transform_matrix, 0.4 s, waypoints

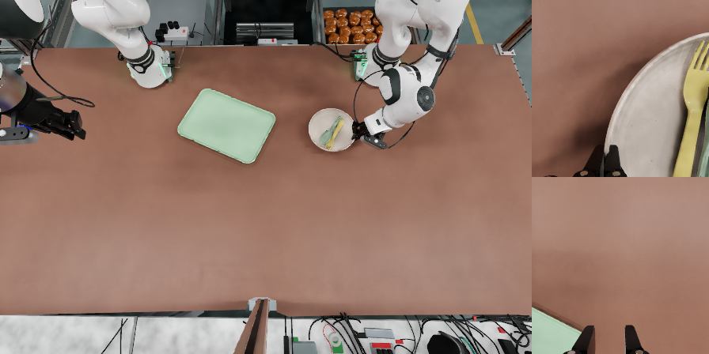R 540 -464 446, -5 4 -100, 6 -100 -4, 26. L 344 380 52, -14 -28 -95, -33 -89 32, 5. Camera 865 31 1042, -33 -2 -94, 0 100 -2
right matrix: 0.997 0.059 -0.045 0.540 0.060 -0.997 0.040 -0.464 -0.043 -0.042 -0.998 0.446; gripper: 0.026
left matrix: 0.932 -0.333 -0.142 0.344 -0.361 -0.889 -0.283 0.380 -0.031 0.315 -0.948 0.052; gripper: 0.005

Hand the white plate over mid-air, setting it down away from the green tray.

right matrix: 1.000 -0.008 -0.026 0.502 -0.006 -0.996 0.090 -0.398 -0.026 -0.090 -0.996 0.416
left matrix: 0.938 -0.327 -0.118 0.359 -0.347 -0.888 -0.302 0.315 -0.006 0.324 -0.946 0.163; gripper: 0.000
